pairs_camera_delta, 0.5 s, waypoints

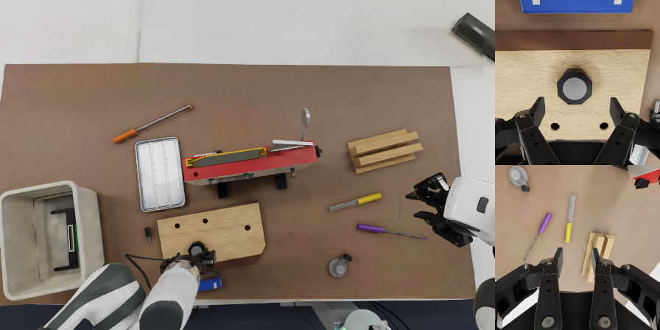R 359 85 554, -6 5 100, -40 -92 2, 39. L -162 263 779, -5 0 100, -99 15 -5, 80. Camera 885, 3 -13 -99

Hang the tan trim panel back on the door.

R: position x=+0 y=+0 z=+0 rotation rx=+0.0 ry=+0.0 rz=-0.1 grip=+1 | L: position x=+2 y=+5 z=+48 rotation rx=+0.1 ry=+0.5 rz=+0.1 grip=+1
